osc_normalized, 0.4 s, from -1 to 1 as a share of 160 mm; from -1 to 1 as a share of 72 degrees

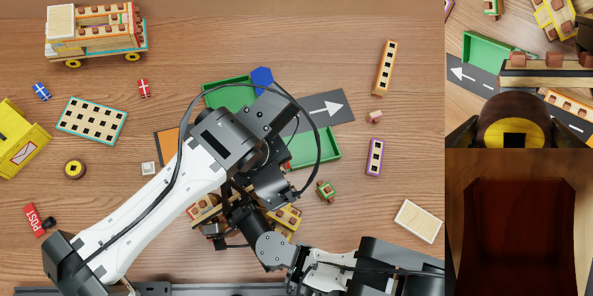R 225 21 140, 87 49 -10, -10 37 93, 27. L 243 -50 233, 15 -35 -93, -42 82 -38, 51. Camera 31 40 899, 34 -1 -94, -2 -100 0

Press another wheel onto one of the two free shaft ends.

[0.000, 0.000, 0.000, 0.000, 0.000, 0.000, 1.00, 0.011, 0.000, -0.027, 0.000, 0.000, 0.000, 0.78]
